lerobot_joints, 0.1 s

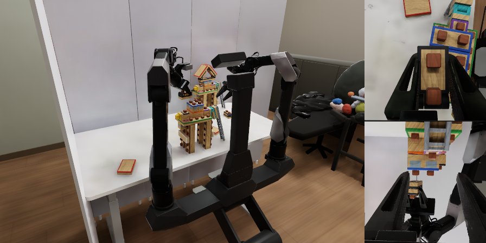R joints 22 88 -78 49 47 126, 220 -117 255, 4 81 -59, -100 4 -1, 51. L joints -34 107 -123 71 -30 41, 267 59 294, 8 -70 -71, -99 -11 0, 31. Camera -638 602 613, 79 -45 -41, -49 -87 0
{"right_j1.pos": 21.7, "right_j2.pos": 87.9, "right_j3.pos": -77.7, "right_j4.pos": 48.7, "right_j5.pos": 47.0, "right_j6.pos": 125.7, "right_grip.pos": 52, "left_j1.pos": -33.8, "left_j2.pos": 107.4, "left_j3.pos": -123.4, "left_j4.pos": 71.4, "left_j5.pos": -30.3, "left_j6.pos": 40.8, "left_grip.pos": 32}

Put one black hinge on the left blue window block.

{"right_j1.pos": 21.7, "right_j2.pos": 87.9, "right_j3.pos": -77.7, "right_j4.pos": 48.7, "right_j5.pos": 47.0, "right_j6.pos": 125.7, "right_grip.pos": 53, "left_j1.pos": -35.7, "left_j2.pos": 107.5, "left_j3.pos": -126.3, "left_j4.pos": 75.7, "left_j5.pos": -32.3, "left_j6.pos": 44.4, "left_grip.pos": 0}
